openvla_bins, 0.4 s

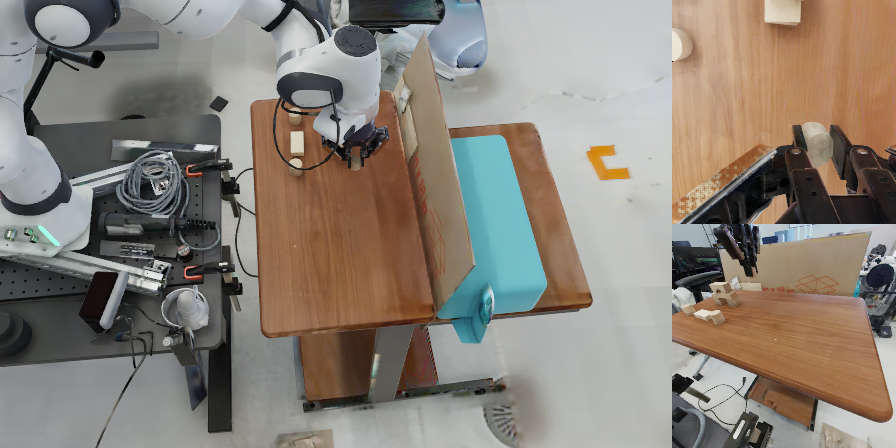R 40 -132 1379, 3 49 87, 99 -12 3, 23. Camera 1226, 0 -51 -86

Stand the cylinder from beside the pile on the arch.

118 66 164 128 127 125 0
